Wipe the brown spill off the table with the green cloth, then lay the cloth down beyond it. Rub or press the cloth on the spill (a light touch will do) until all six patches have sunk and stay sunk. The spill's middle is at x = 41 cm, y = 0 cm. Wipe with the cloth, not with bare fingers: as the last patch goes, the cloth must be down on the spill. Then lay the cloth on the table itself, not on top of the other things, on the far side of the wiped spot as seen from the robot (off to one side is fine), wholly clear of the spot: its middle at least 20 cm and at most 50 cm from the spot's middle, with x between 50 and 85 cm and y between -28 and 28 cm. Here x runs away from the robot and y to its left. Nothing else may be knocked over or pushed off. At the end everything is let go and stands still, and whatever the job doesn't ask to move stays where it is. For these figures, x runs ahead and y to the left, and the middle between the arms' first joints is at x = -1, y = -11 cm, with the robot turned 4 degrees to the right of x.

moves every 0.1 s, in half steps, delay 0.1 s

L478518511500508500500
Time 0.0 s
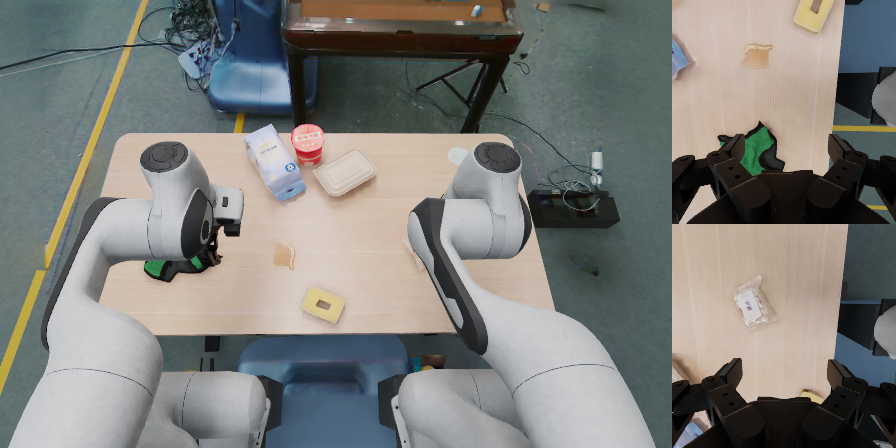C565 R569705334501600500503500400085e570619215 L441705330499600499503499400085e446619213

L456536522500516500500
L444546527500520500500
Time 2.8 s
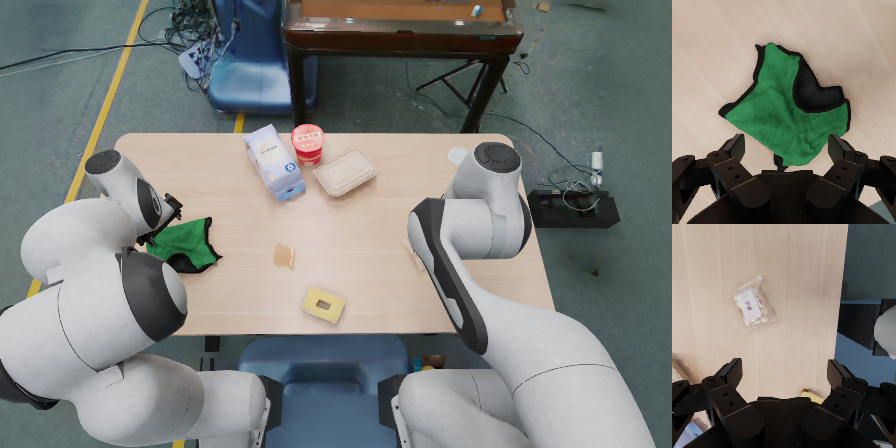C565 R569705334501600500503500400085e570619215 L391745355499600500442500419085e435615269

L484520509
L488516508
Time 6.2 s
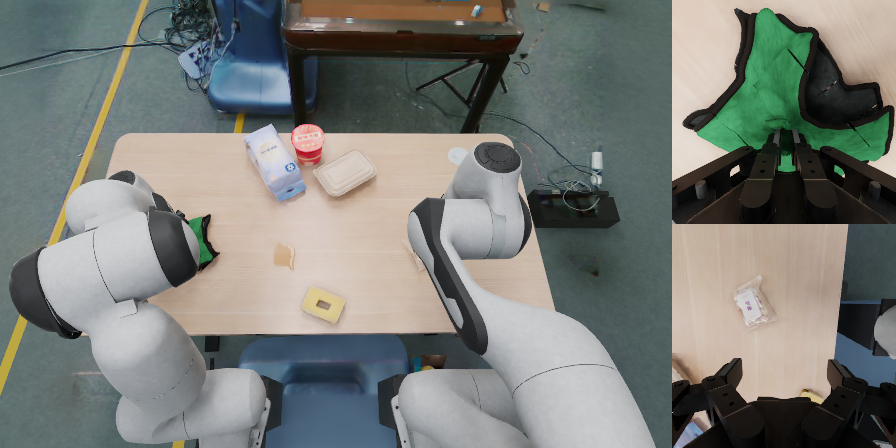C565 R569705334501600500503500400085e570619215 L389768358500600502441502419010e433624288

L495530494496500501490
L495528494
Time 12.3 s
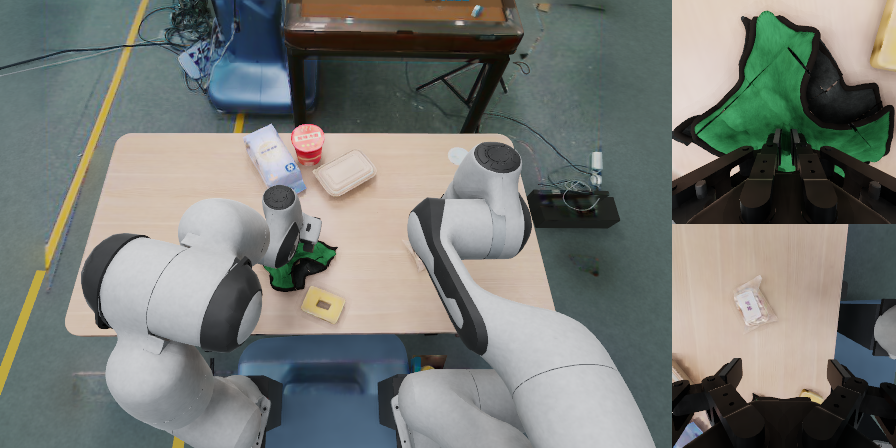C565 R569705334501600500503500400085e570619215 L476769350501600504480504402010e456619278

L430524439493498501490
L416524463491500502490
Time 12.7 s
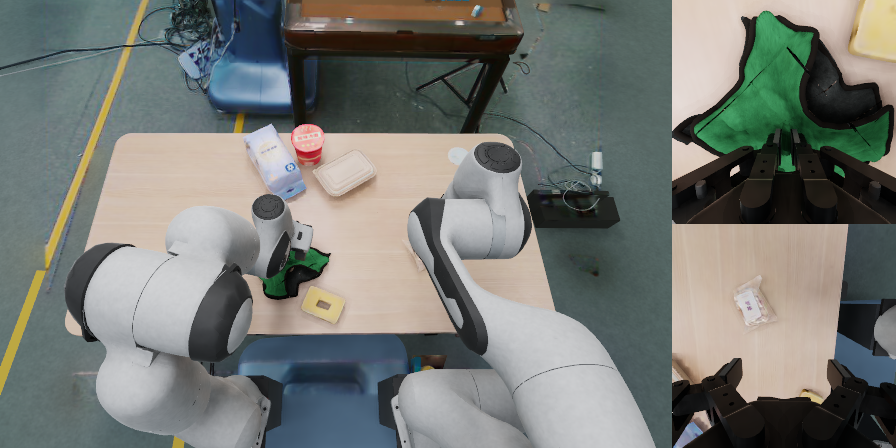C565 R569705334501600500503500400085e570619215 L469769347500600503482503402010e454617276

L456524540493502501490
L481526555493502501490
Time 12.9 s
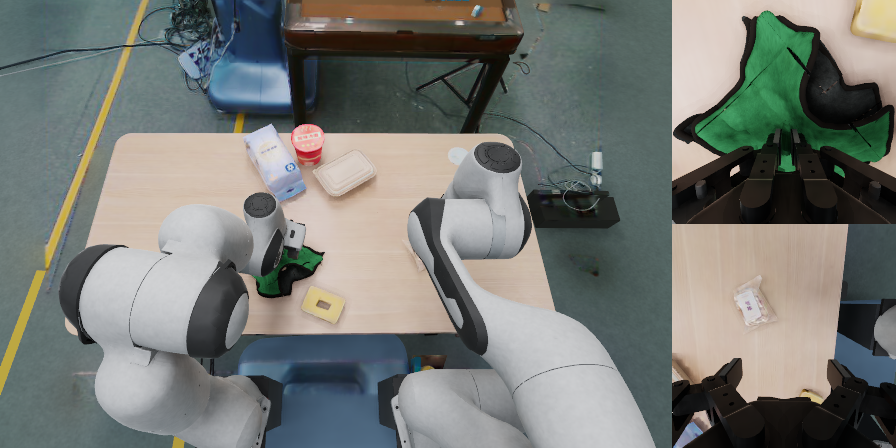C565 R569705334501600500503500400085e570619215 L465768349500600503482503402010e453618277

L517528557493502501490
L542530556493504501490
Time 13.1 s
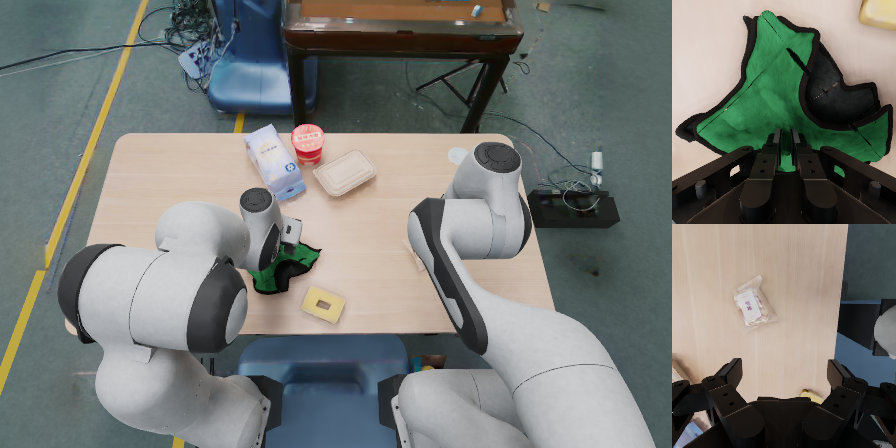C565 R569705334501600500503500400085e570619215 L465768352500600503482503402010e453618278

L561532532493504501490
L576532512494502500490
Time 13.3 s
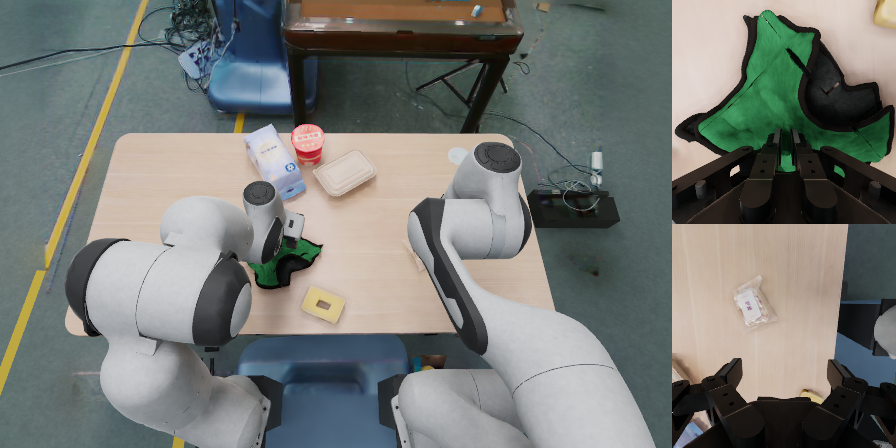C565 R569705334501600500503500400085e570619215 L468768356500600503480503402010e454619280

L573530477
L563530454494498500490
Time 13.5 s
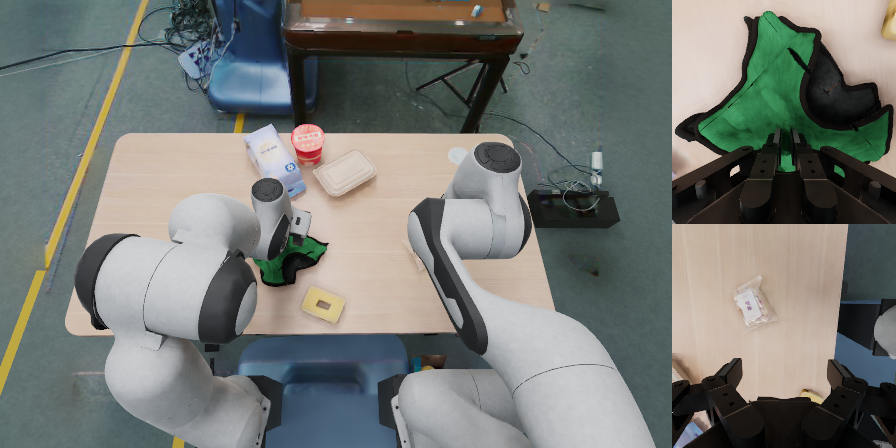C565 R569705334501600500503500400085e570619215 L474768355500600503480503402010e456620281

L536530435494498500490
L511528420494498500490
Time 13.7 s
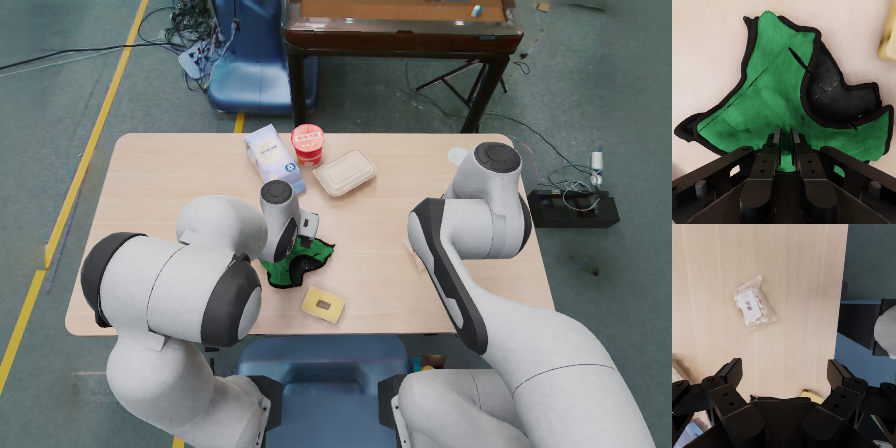C565 R569705334501600500503500400085e570619215 L477769353500600503480503402010e457620280

L478526419494498500490
L456524414493498501490
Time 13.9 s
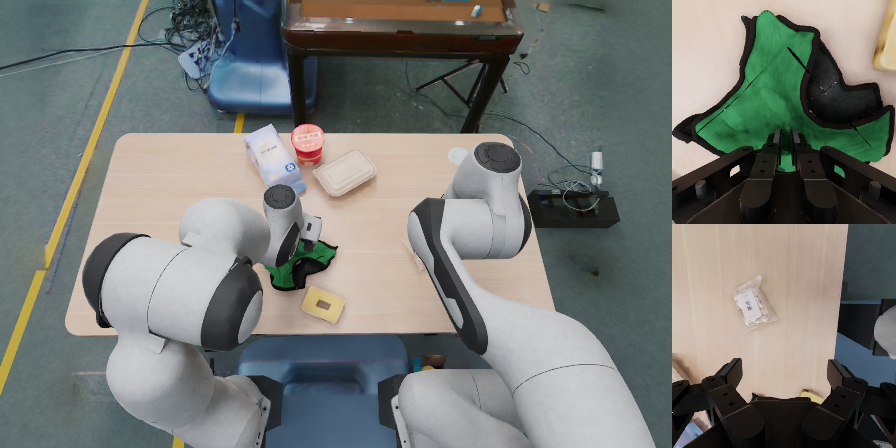C565 R569705334501600500503500400085e570619215 L476769351501600504480504402010e456619278

L436524431491498502490
L419524451491500502490
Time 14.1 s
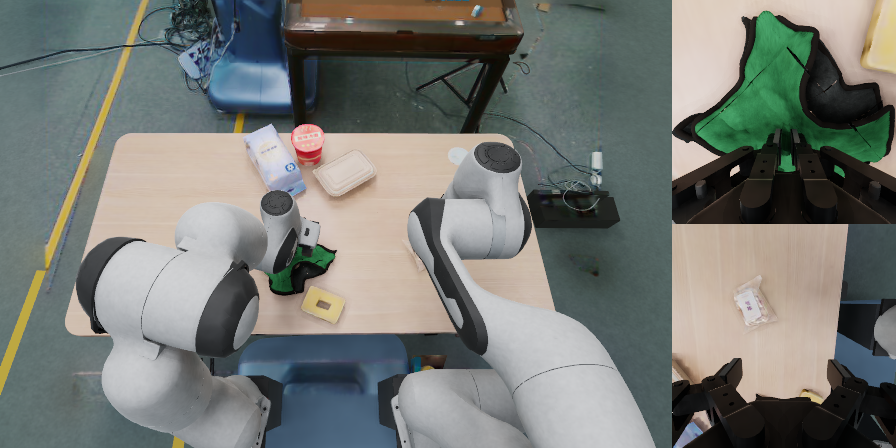C565 R569705334501600500503500400085e570619215 L475769348501600504481504402010e455618277

L404510471491500502490
L395494487493502501490
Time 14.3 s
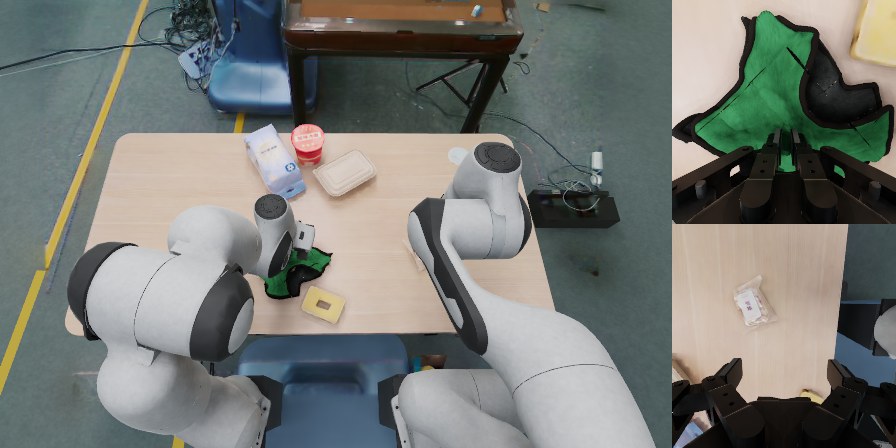C565 R569705334501600500503500400085e570619215 L469769347500600503482503402010e453617276

L413492490493502501490
L414480497493504501490
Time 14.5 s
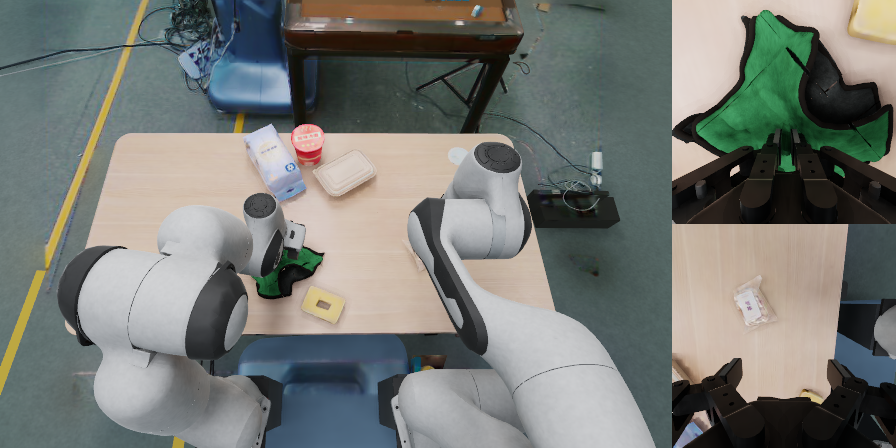C565 R569705334501600500503500400085e570619215 L463768347500600502483502402010e452617275

L419470503496504501490
L433468507497506500490
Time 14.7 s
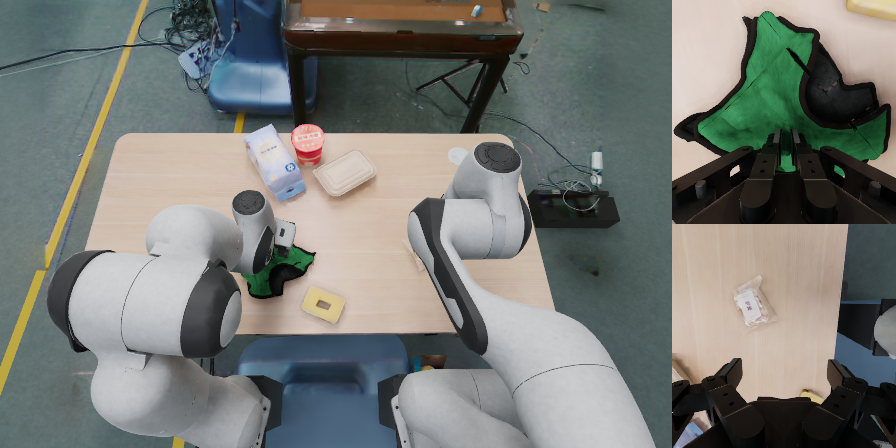C565 R569705334501600500503500400085e570619215 L456767347499600501483501401010e449616274

L429464521
L426464534
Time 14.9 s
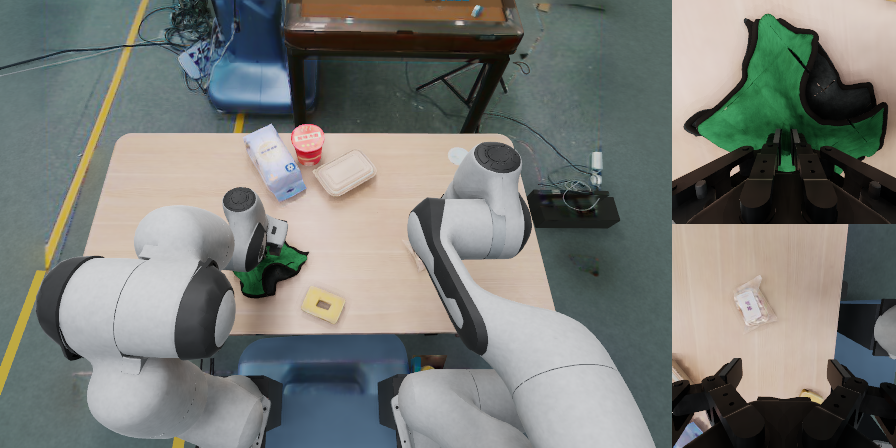C565 R569705334501600500503500400085e570619215 L453765348499600501483501402010e448616273

L427466541
L425474554
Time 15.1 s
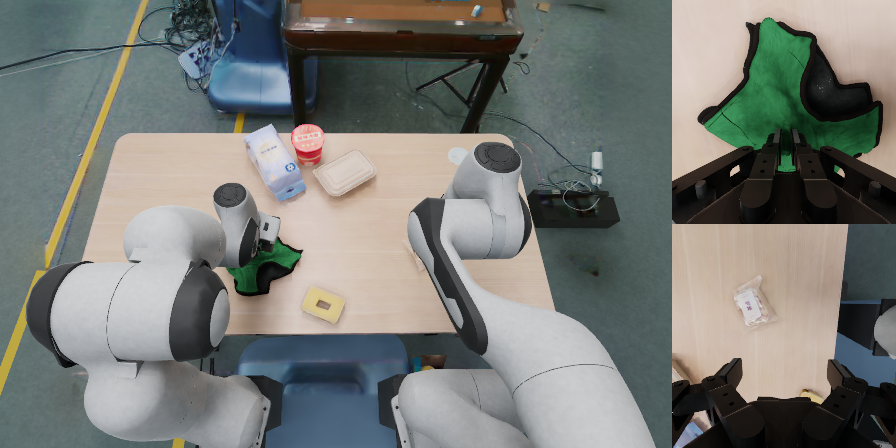C565 R569705334501600500503500400085e570619215 L448763351499600501482501402010e447616273

L427482562
L426490571
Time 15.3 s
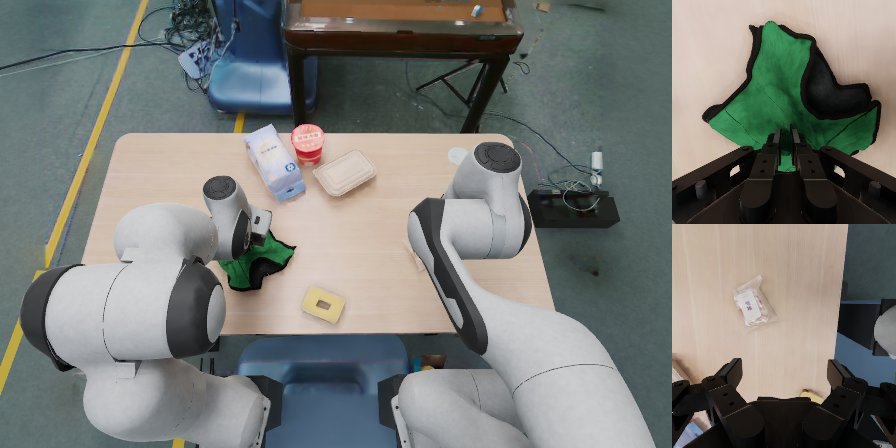C565 R569705334501600500503500400085e570619215 L443760354499600502482502402010e446616273

L447500555
L447510561
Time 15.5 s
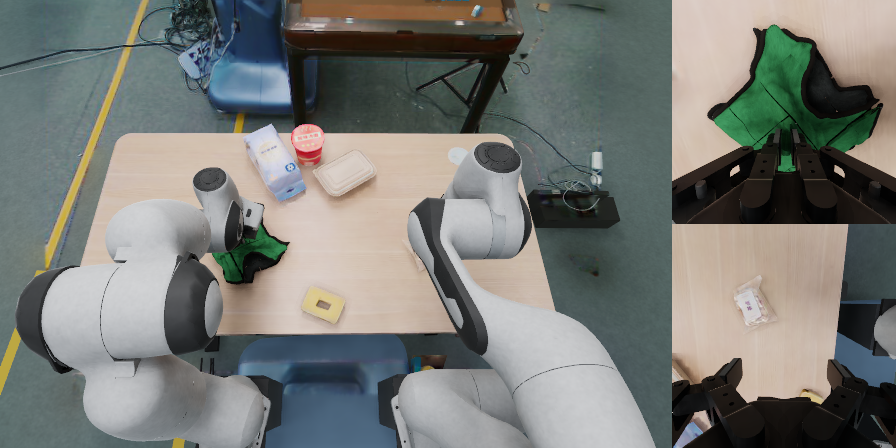C565 R569705334501600500503500400085e570619215 L437758359499600502482502402010e445616274

L446518567495502497490
L440520577495502497490
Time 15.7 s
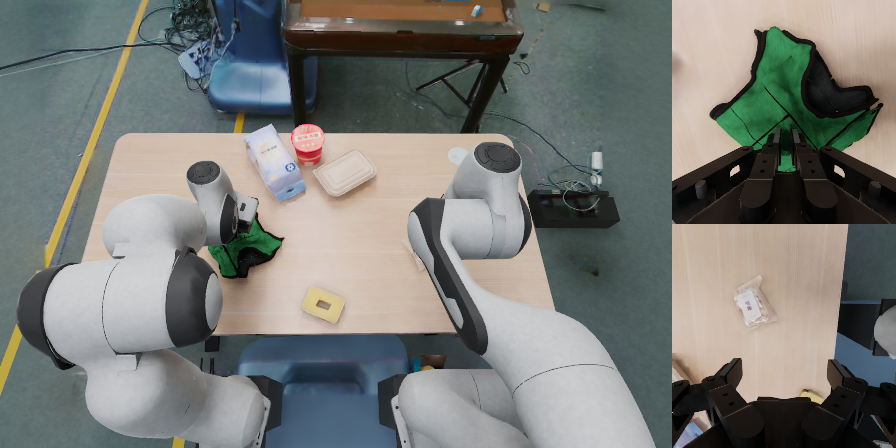C565 R569705334501600500503500400085e570619215 L434758362498600502481502402010e444617276

L451520566495502497490
L446522569495502497490
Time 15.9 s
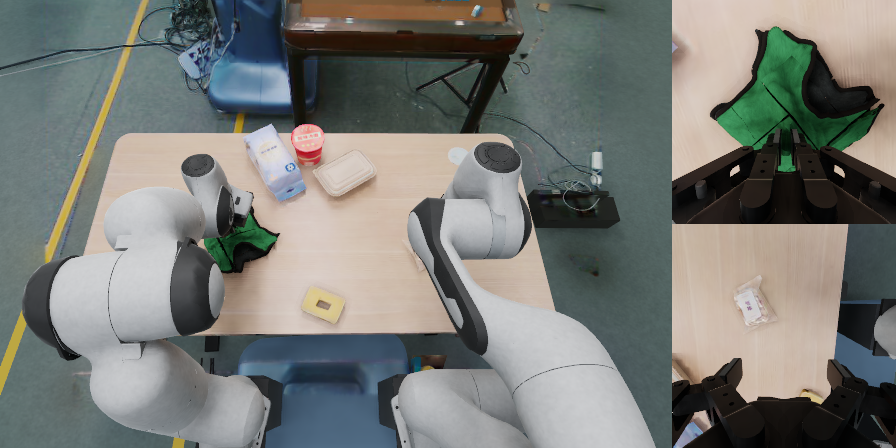C565 R569705334501600500503500400085e570619215 L430758367498600502482502402010e444618279

L446522572496502495490
L441520579496502495490
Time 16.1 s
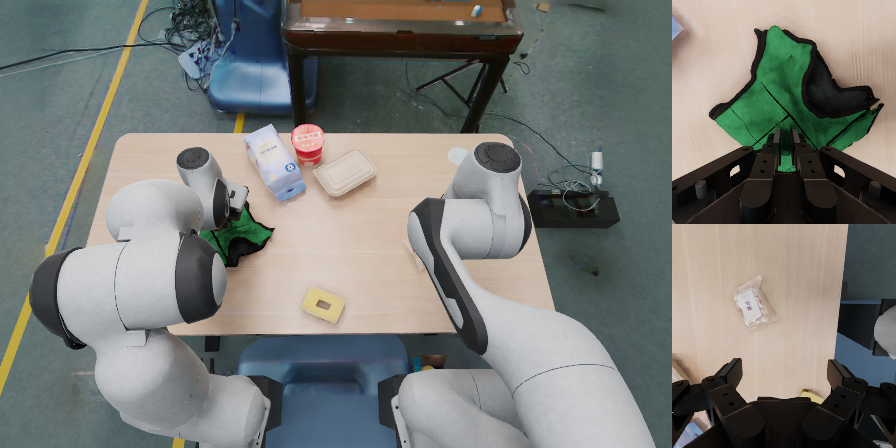C565 R569705334501600500503500400085e570619215 L425758372498600501482501402010e444620284

L454520563496502495490
L452526567496502495490
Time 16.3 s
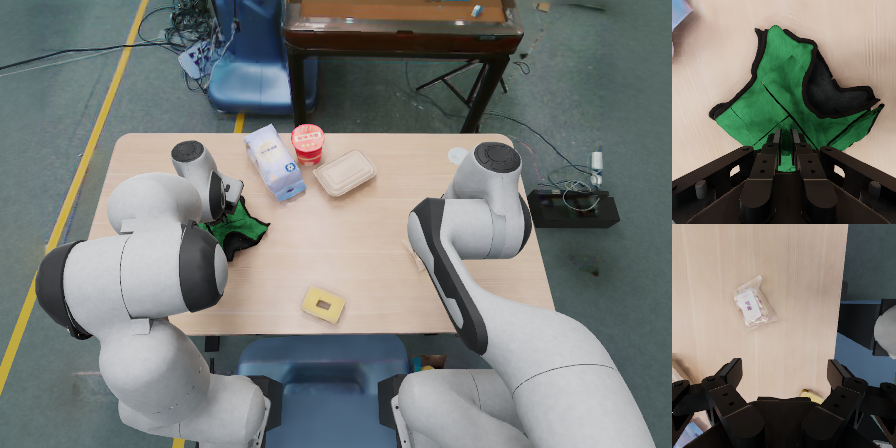C565 R569705334501600500503500400085e570619215 L422758375497600501482501402010e443621286

L453532569496502493490
L456534566496504493490
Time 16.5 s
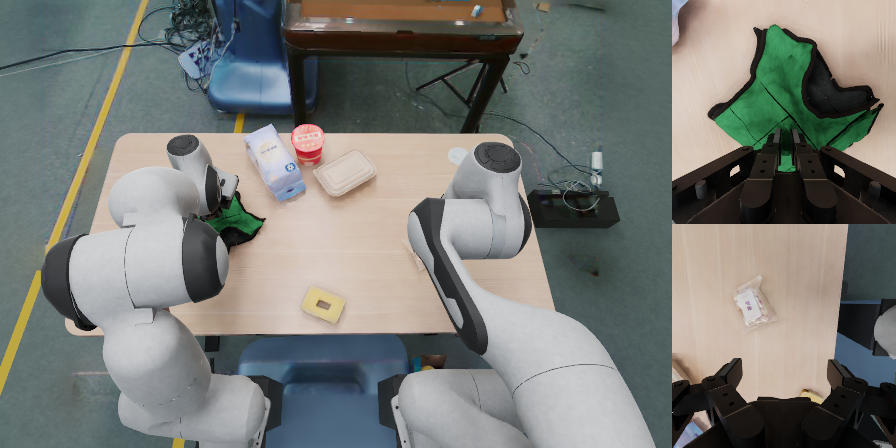C565 R569705334501600500503500400085e570619215 L418759380497600501482500402010e443624290

L460540561498504494490
L467544554498502494490
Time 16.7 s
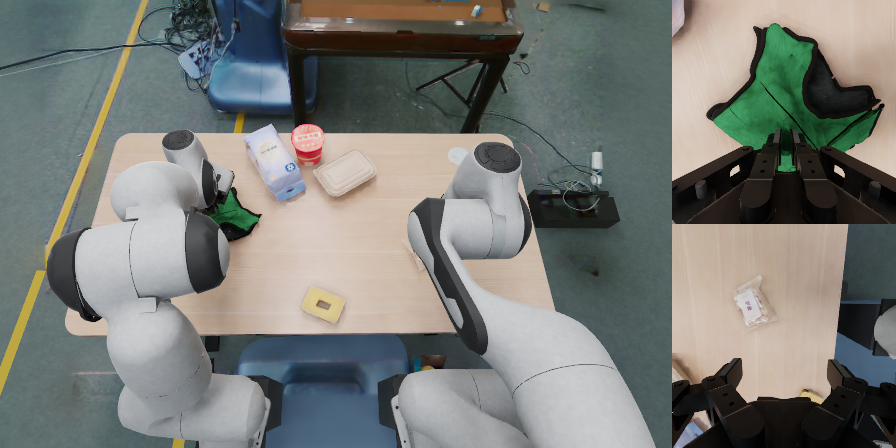C565 R569705334501600500503500400085e570619215 L415760382496600501482500402010e442626293

L478546548498502491490
L487542540498502491490
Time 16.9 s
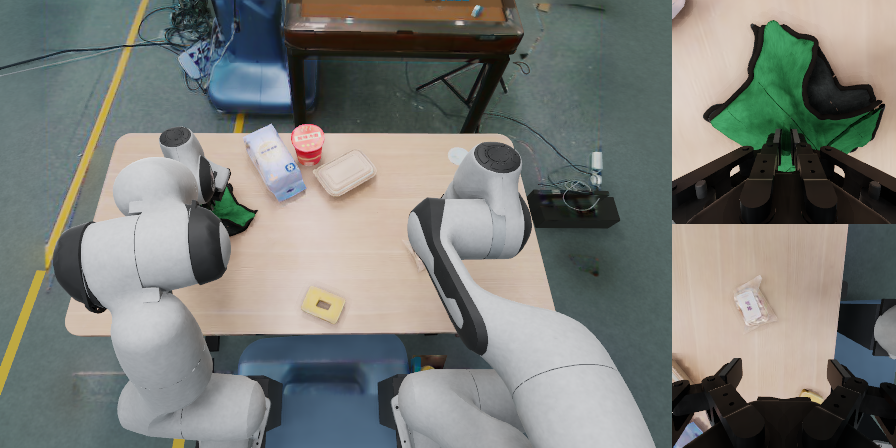C565 R569705334501600500503500400085e570619215 L412762385496600501482500402010e442628296

L490538535498504491490
L495534531499504490490
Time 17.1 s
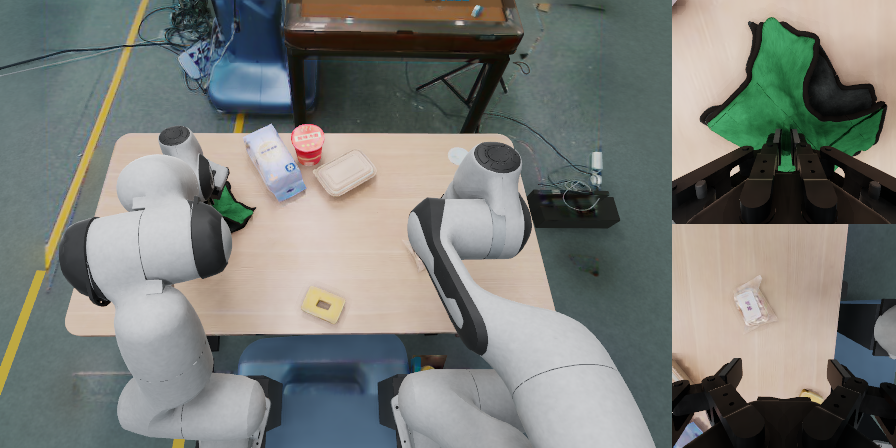C565 R569705334501600500503500400085e570619215 L411764387496600500482499402010e441630298

L496530527499502490490
L498530525499502490490
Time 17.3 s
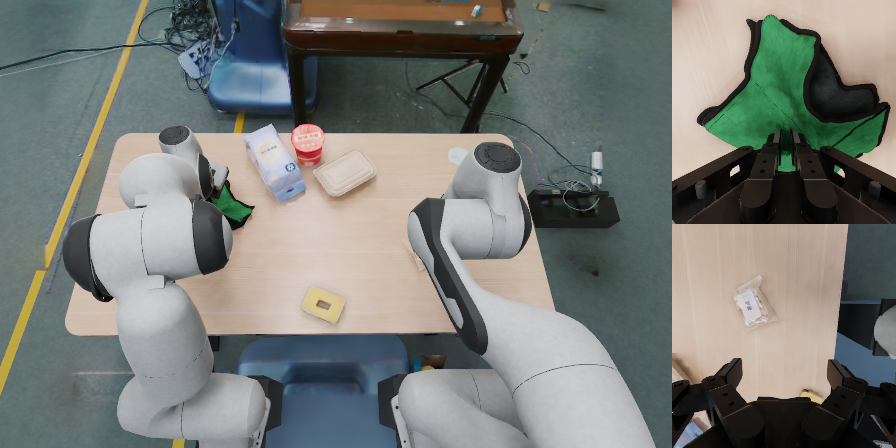C565 R569705334501600500503500400085e570619215 L410765388496600500482499402010e441631300

L497530524499502490490
L497530524499502490490
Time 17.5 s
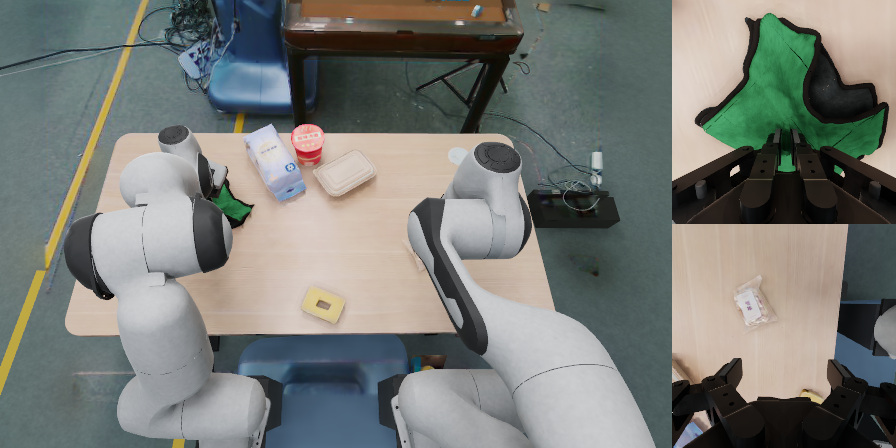C565 R569705334501600500503500400085e570619215 L409766389496600500482499402010e441632301

L498528523499502490490
L501526520499504490490
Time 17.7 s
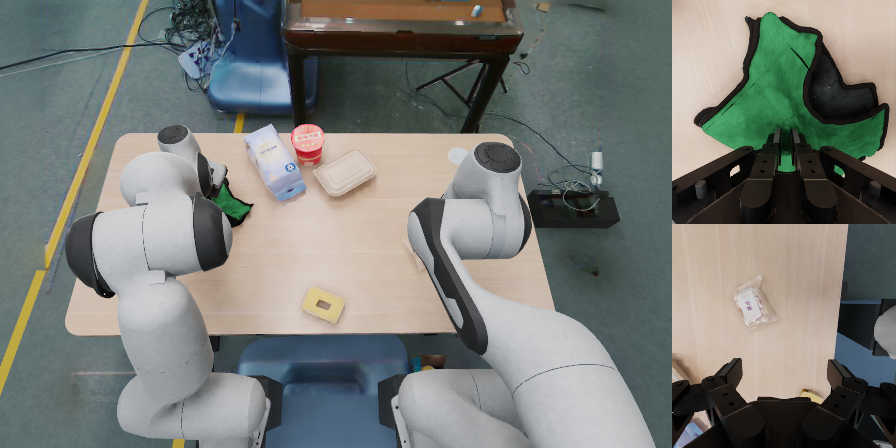C565 R569705334501600500503500400085e570619215 L408766390496600500482500402010e440632301

L503524516498504491490
L506524513498504491490
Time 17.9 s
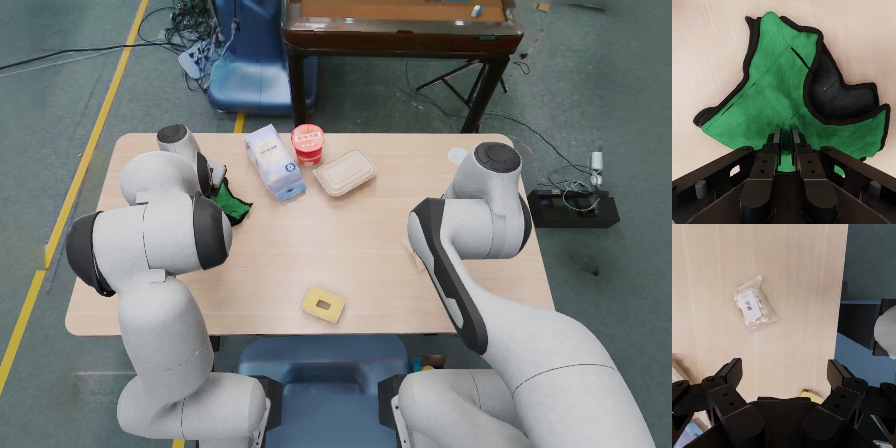C565 R569705334501600500503500400085e570619215 L408767390496600500482499402010e440633302

L506524513499502493490
L506524510501502492490
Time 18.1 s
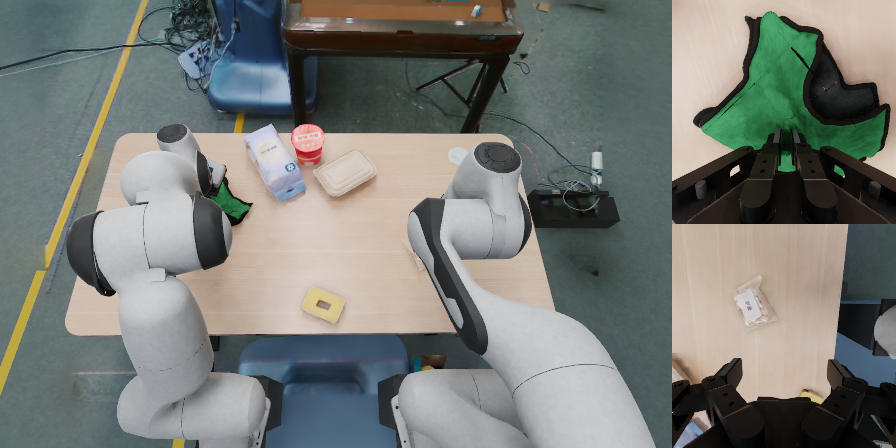C565 R569705334501600500503500400085e570619215 L408767390497600500481499402010e440633302

L506522510499502493490
L504518507500502494490
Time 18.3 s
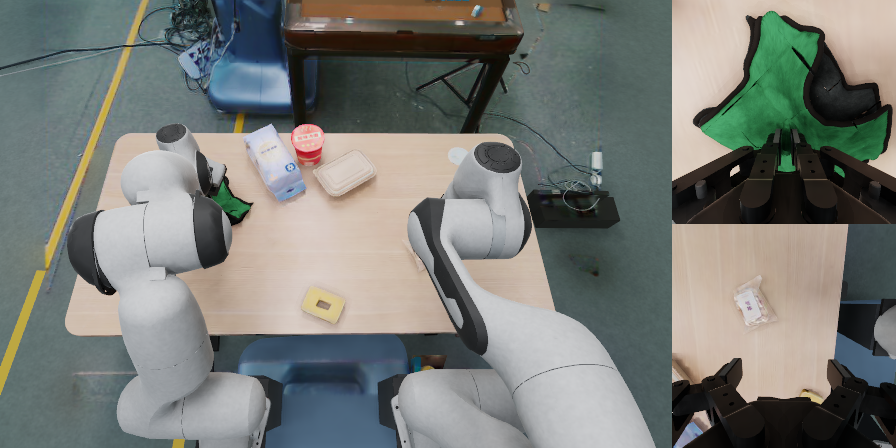C565 R569705334501600500503500400085e570619215 L408768391498600500481500402010e440634303

L504516505
L504514502
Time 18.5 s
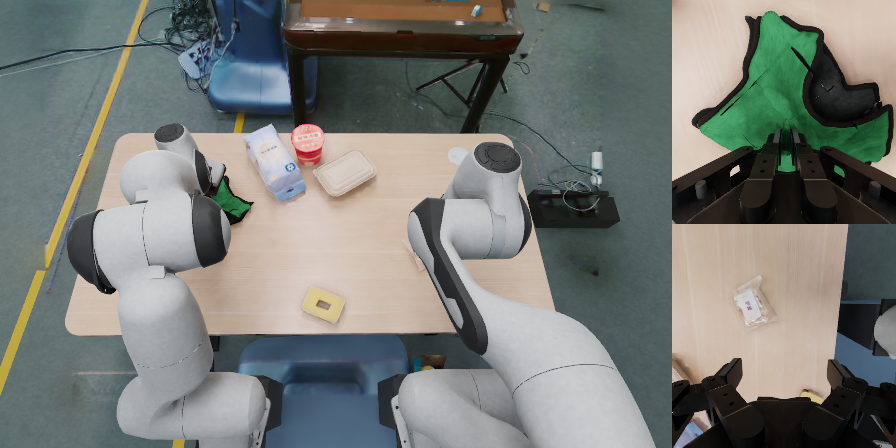C565 R569705334501600500503500400085e570619215 L408768392499600500481500402009e439634303

L504514499
L504512499
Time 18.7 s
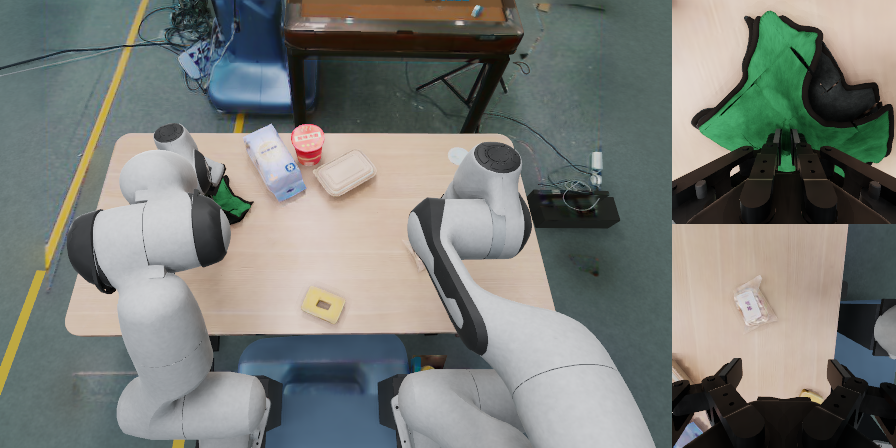C565 R569705334501600500503500400085e570619215 L408768392500600500481500402009e439634303

L504512499
L504512499
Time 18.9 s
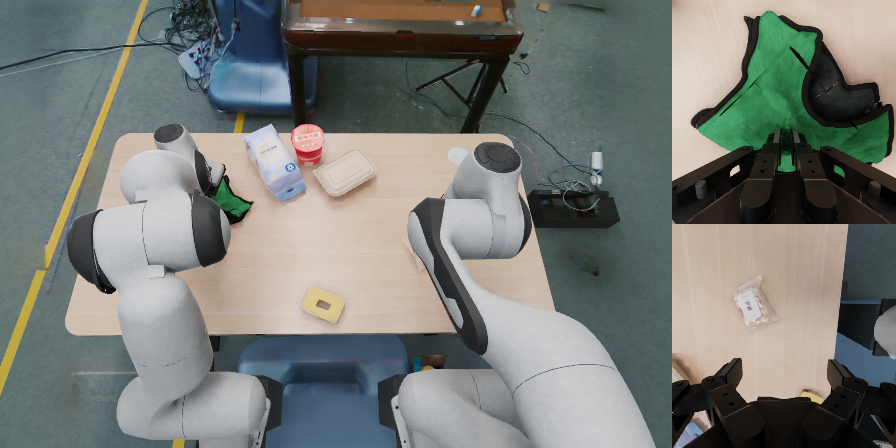C565 R569705334501600500503500400085e570619215 L408768392500600500481500402009e439634303

L504512499
L504512499
L504512499
L504512499
L504512499
L504512499
L504512499
L504512499499500498524
L504512499499500498524
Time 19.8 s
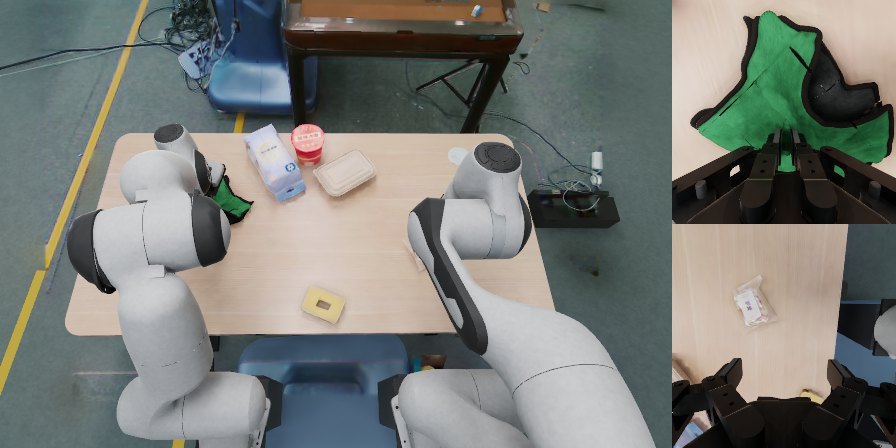C565 R569705334501600500503500400085e570619215 L408768392500600500481500402009e439634303

L504512499499500498524
L503512497497500500514
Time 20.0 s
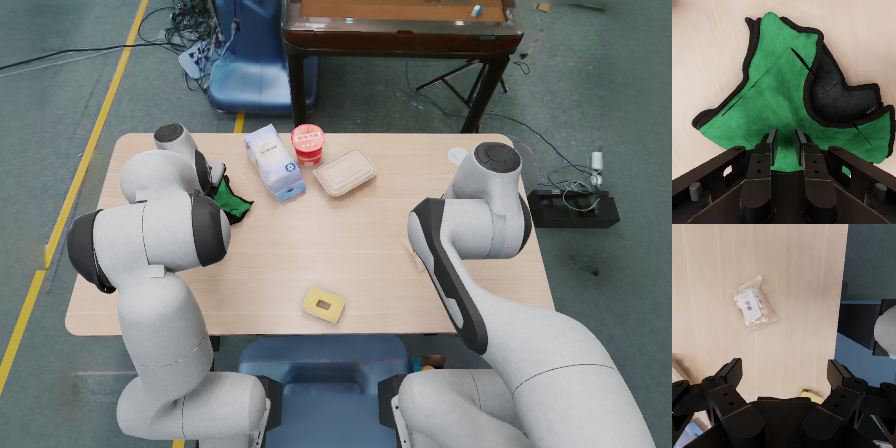C565 R569705334501600500503500400085e570619215 L409769392500600500481500402032e439635304

L499508496
hold
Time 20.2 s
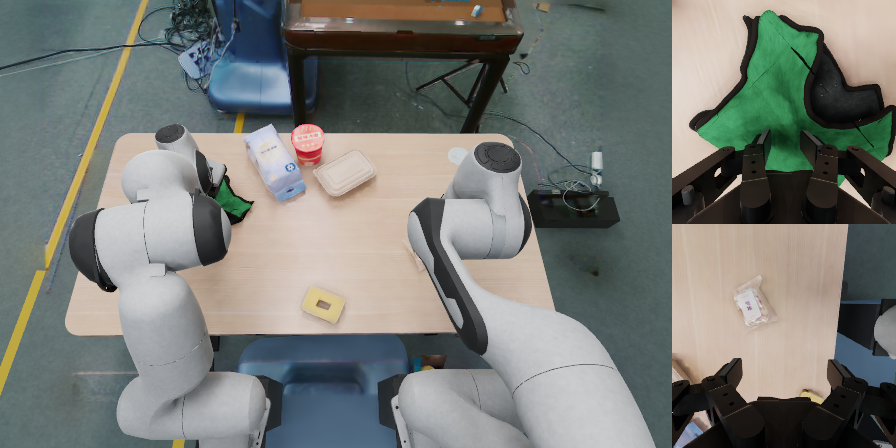C565 R569705334501600500503500400085e570619215 L409770392500600500481500402033e439635304

hold
hold
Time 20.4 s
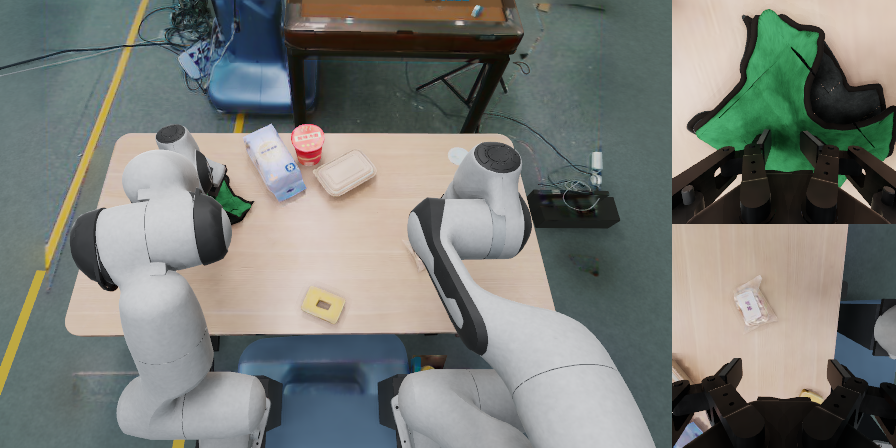C565 R569705334501600500503500400085e570619215 L409770392500600500481500402033e439635304

hold
hold
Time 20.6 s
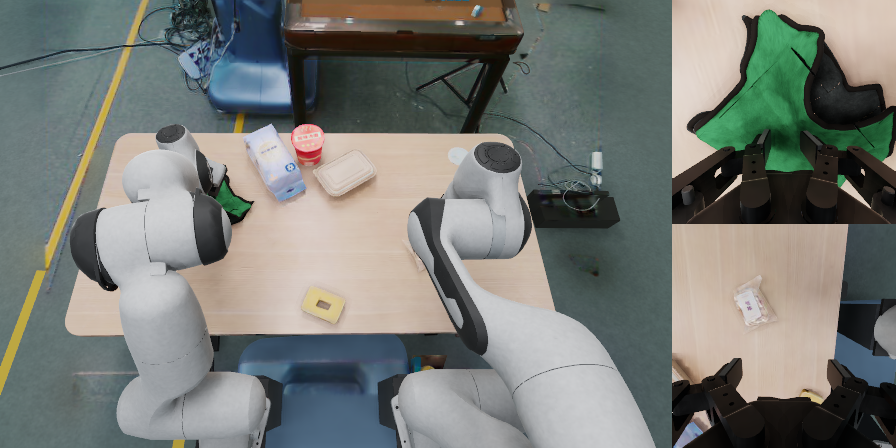C565 R569705334501600500503500400085e570619215 L409770392500600500481500402033e439635304

hold
hold
L499468498
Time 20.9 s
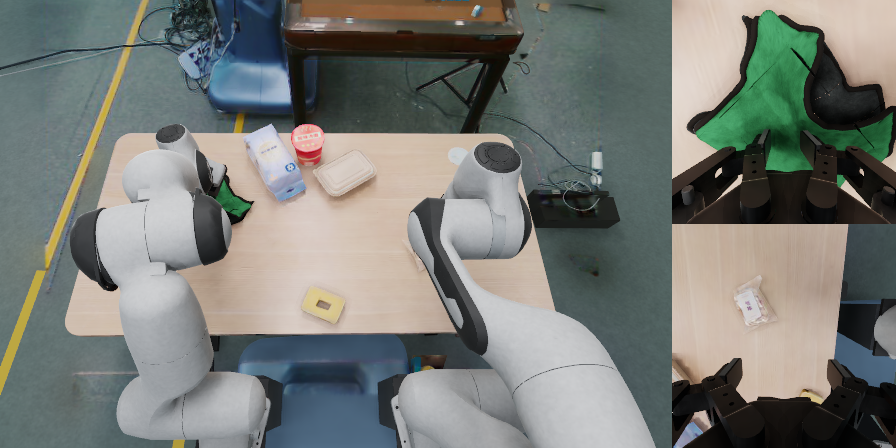C565 R569705334501600500503500400085e570619215 L409770392500600499481500402033e439635304

L499438498
L499402496501500502540
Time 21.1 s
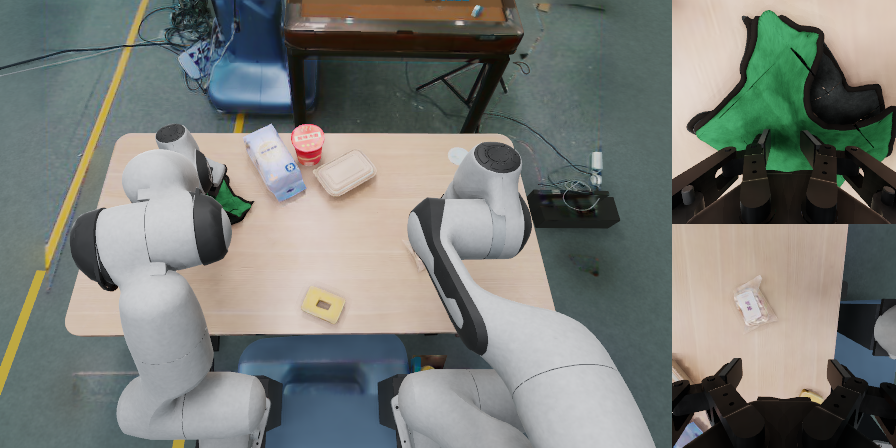C565 R569705334501600500503500400085e570619215 L409769392501600499481499402033e439635304

L499370493501500502540
L502344477503500503540
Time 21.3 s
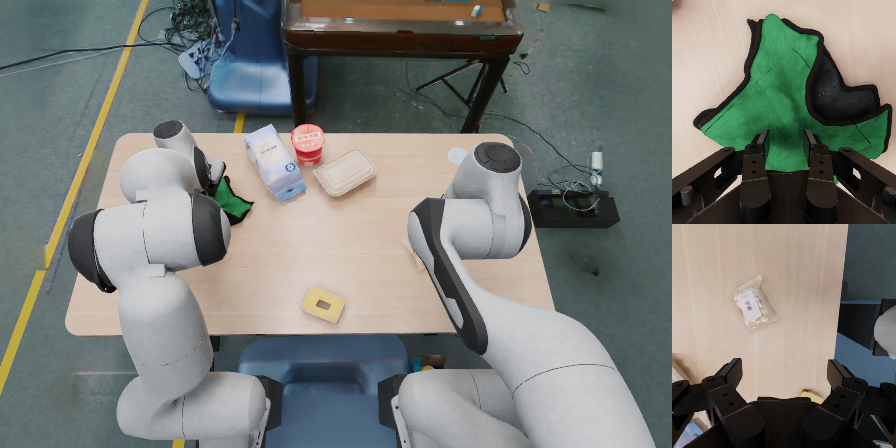C565 R569705334501600500503500400085e570619215 L409762392502600498481499402053e439632301

L502330462504502505538
L504340449504500505526
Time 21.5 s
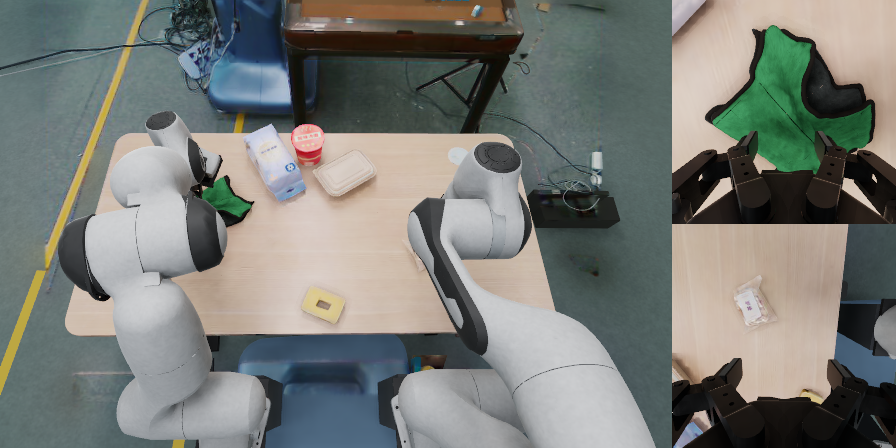C565 R569705334501600500503500400085e570619215 L409752392503600499480499402076e439628296

L507358437502498506515
L507404444502498506500
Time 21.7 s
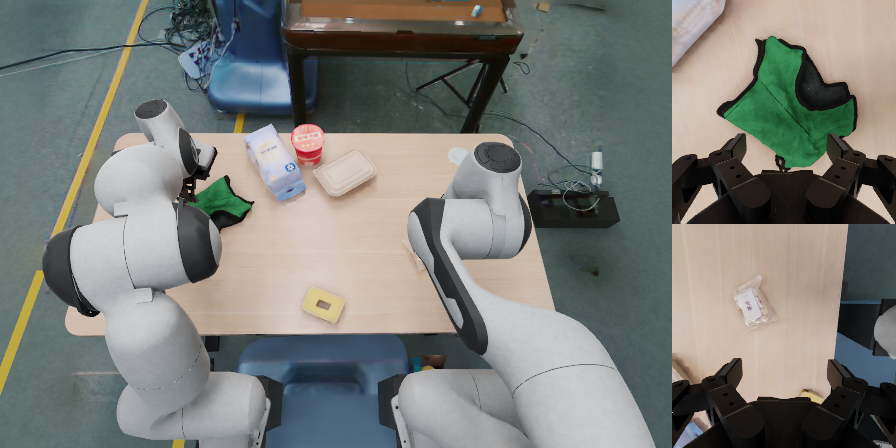C565 R569705334501600500503500400085e570619215 L409742389503600499479500402084e439624289

L508440457501498507500
L507470471502498509500
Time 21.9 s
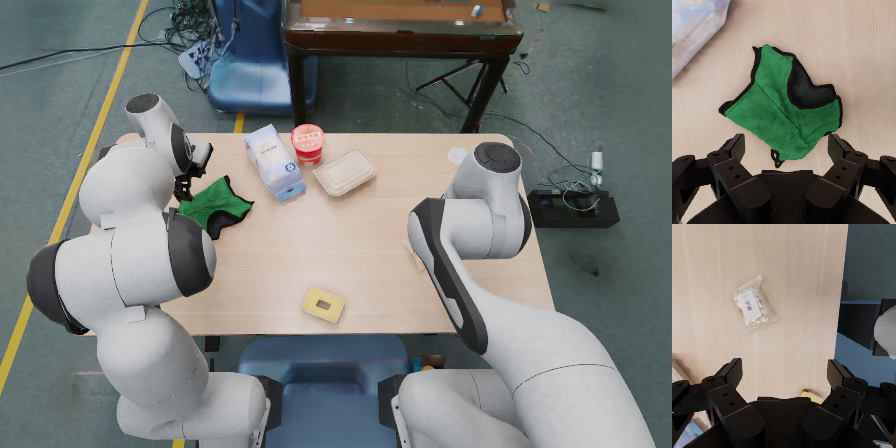C565 R569705334501600500503500400085e570619215 L409739387504600500479500402084e439622287

L503484479501496510500
L503484485502496509500
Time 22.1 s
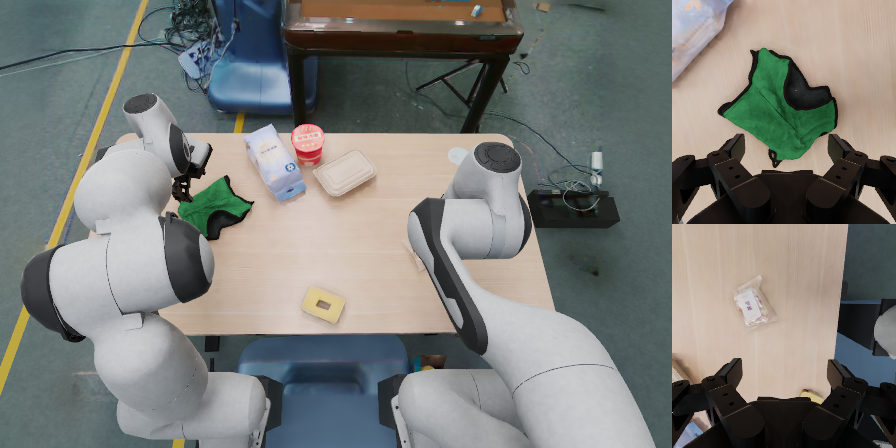C565 R569705334501600500503500400085e570619215 L409739386504600499479500402084e439621285

L501480489502496509500
L501478492504498507500
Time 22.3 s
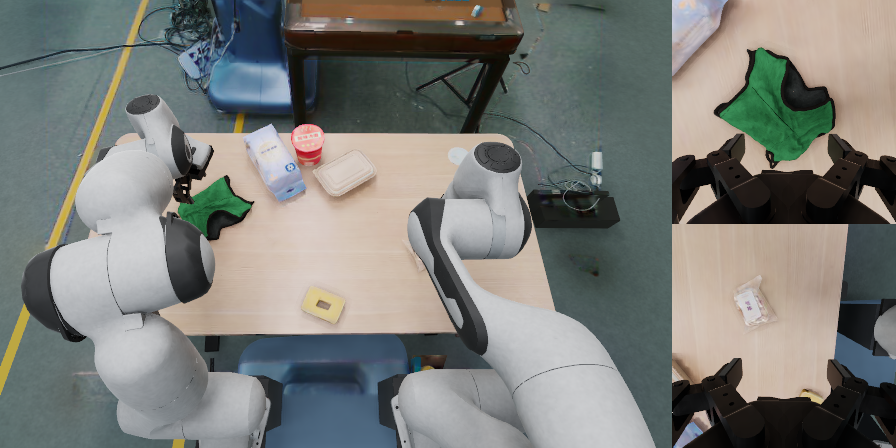C565 R569705334501600500503500400085e570619215 L409739385501600498480499402084e439621285

L501480492
L500486494
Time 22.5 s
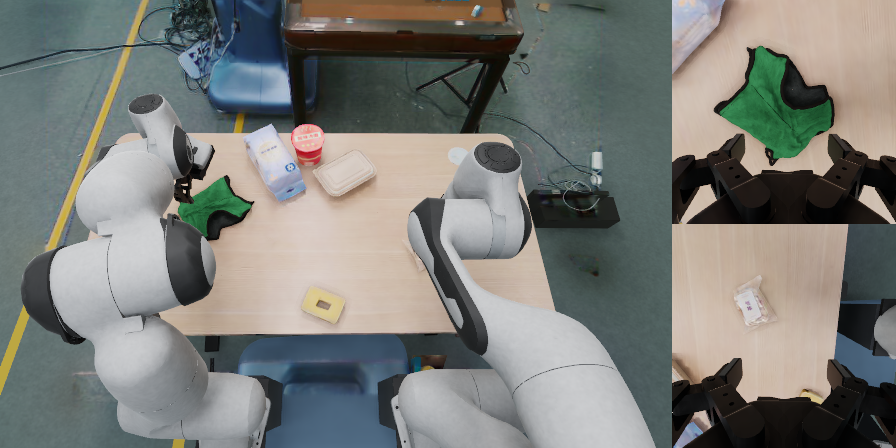C565 R569705334501600500503500400085e570619215 L410738385500600499480499402084e440620284

L499494496
hold
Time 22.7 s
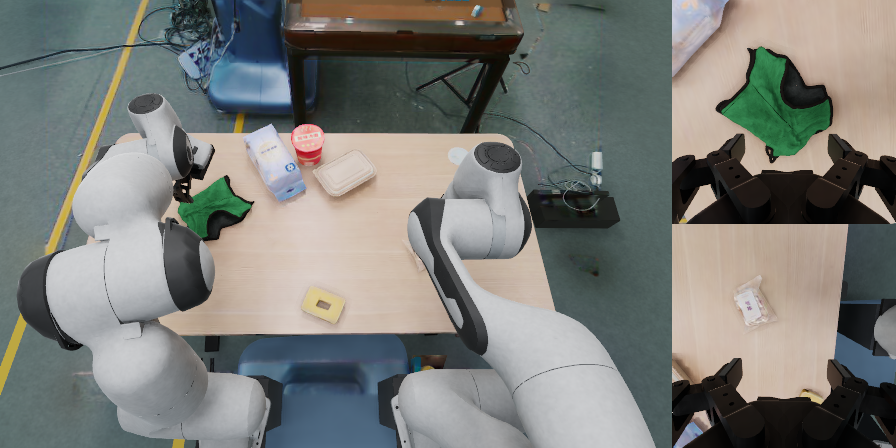C565 R569705334501600500503500400085e570619215 L410736384500600500480500402084e440620282

L498504501
L498506504
